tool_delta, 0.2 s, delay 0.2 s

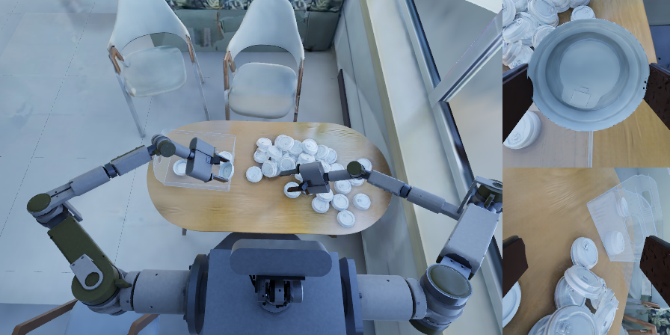R 140 1130 471, -86 50 9, -41 -79 46, 84. L -119 1038 483, 67 74 -2, -5 2 -100, 79. Camera 1268, -1 90 43, 100 1 0

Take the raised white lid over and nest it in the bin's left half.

R490481500517491508500 L480498491500489501460
